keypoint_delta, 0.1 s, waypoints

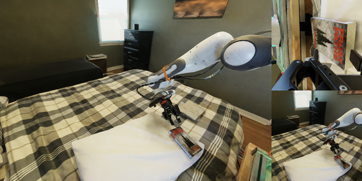R 280 508 470, 38 54 -75, -34 84 43, 61. Camera 710, 3 52 86, 100 -5 0

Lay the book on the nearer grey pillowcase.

R497506501499498497492504499
